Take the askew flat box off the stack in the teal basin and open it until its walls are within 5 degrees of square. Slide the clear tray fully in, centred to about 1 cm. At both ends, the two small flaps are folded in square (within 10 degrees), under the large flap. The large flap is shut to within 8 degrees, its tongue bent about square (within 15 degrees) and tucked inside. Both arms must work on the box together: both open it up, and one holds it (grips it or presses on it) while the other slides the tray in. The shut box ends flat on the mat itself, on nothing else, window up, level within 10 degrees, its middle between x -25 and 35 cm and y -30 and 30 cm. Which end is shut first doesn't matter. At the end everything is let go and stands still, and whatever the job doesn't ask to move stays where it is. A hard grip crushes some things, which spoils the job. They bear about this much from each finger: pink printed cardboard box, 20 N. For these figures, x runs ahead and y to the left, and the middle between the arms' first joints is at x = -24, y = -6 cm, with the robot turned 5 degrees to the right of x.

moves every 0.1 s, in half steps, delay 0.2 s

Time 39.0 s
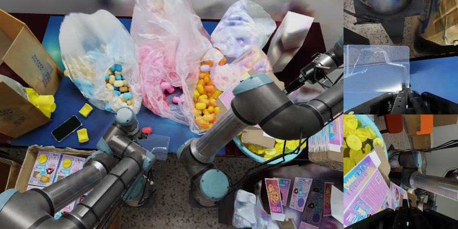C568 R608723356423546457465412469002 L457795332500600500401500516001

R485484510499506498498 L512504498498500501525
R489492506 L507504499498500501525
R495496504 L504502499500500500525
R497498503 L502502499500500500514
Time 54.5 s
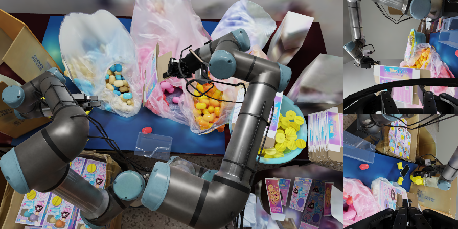C568 R493703368423564499436423500002 L423736358599503516497600500050

R490500498
R490500498
R492500499469526500498
R493500498438552500498
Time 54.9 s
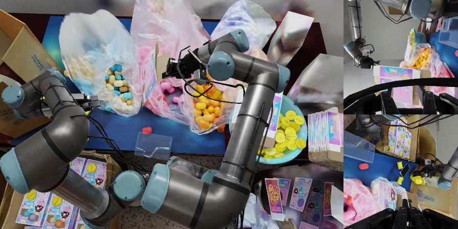C568 R492704368423564500436423500002 L423736358599503516497600500050

R496498498409576500498
R497500500391592499498
R499500498381600500498
R499500498376604501498
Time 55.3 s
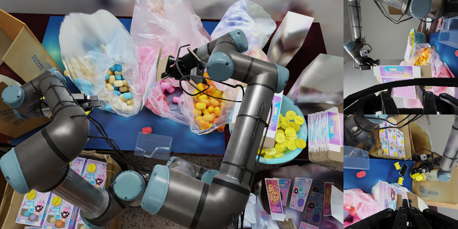C568 R491703368423564500440428534002 L423736358599504516497600500050

R499500498375606499498
R499500498373606500498
R499500498372606499498
R500500500373606500498
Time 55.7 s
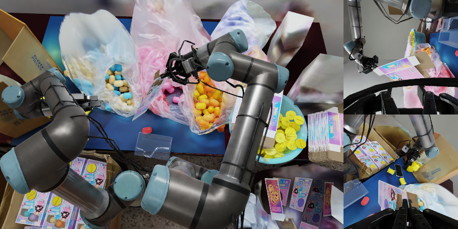C568 R491704368423564500466460585002 L423736358599503516497600500050

R500500500372606499498
R500500500372608499498
R500500500372608499498
R500500500372608499498
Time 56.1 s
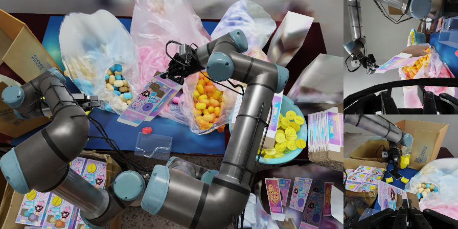C568 R491704368423564500509511599002 L423736358599503516497600500050

R500500500372608499498
R499500498373608500498
R500500497373608500498
R500500497373608500498
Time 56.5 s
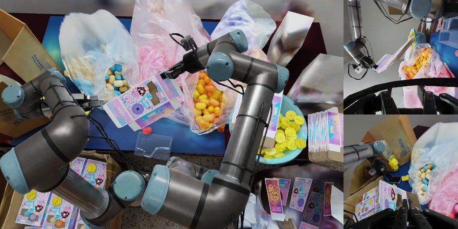C568 R491703368424565500548557566002 L423736358599503516497600500050

R500500500403582499498
R500500500433556501498
R500500500462532501498
R499500498482516500498
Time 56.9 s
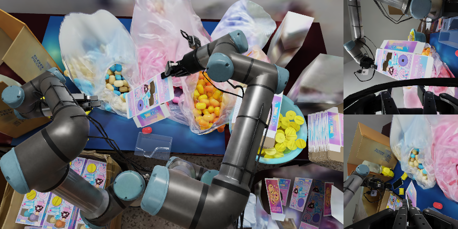C568 R491703368424564500564576510002 L423736358599503516497600500050

R499498498492506499498
hold
hold
hold
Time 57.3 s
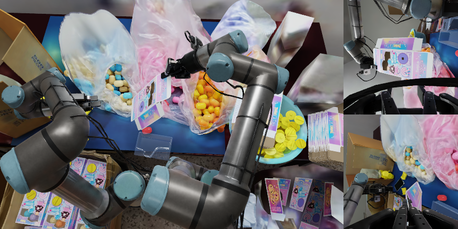C568 R491703368424564500564576499002 L423736358599503516497600500050

hold
hold
hold
hold
hold
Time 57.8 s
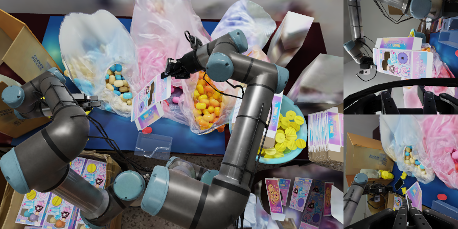C568 R491703367424565500565576500002 L423736358599503516497600500050

hold
hold
L508508501499502498500
L516518500500504497500
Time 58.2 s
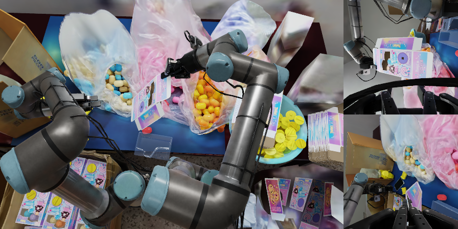C568 R491703367424565500565576500002 L423736358599503516497600500050

L524526501499506496500
L528534500499506493500
L531536500499506493500
L533538502499506493500
L534538500499506493500
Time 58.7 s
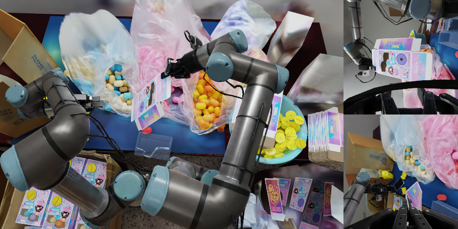C568 R491703367424565500565576500002 L426738358599502513498600500050

L530534501501506494500
L531534500501506494500
L531536500501506494500
L531536500501506494500
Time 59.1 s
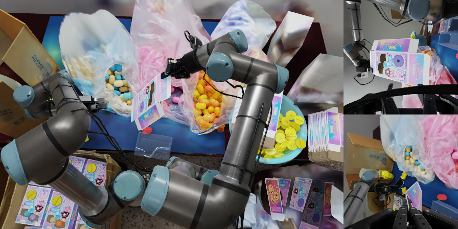C568 R491703367424565500565576500002 L430743358599499511501600500050

L531538500499506493500
L534538500499508493500
L534538500501508492500
L534538500501508492500
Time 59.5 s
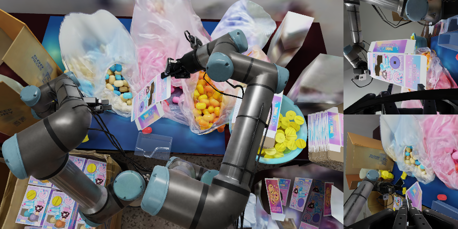C568 R491703367424565500565576500002 L433747358600497508503600500050

L531534500501506494500
L531534500501506494500
L533532499501506494500
L534534500501506494500
